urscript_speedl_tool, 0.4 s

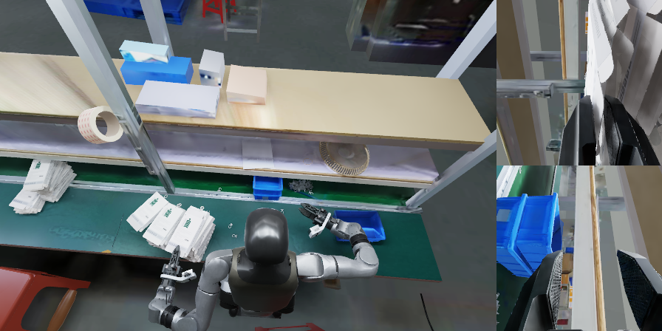R 230 930 418, -83 2 55, -1 -100 1, 41. L -246 973 264, 14 0 99, 0 100 0, 7. Camera 1125, 1 83 55, 100 -2 0

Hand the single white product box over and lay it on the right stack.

speedl(in_tool([0.000, 0.000, 0.000, 0.00, 0.00, 0.00]), a=5) # right
rq_move(124) # right
speedl(in_tool([0.001, -0.001, 0.001, 0.00, 0.00, 0.00]), a=5) # left
rq_move(180) # left
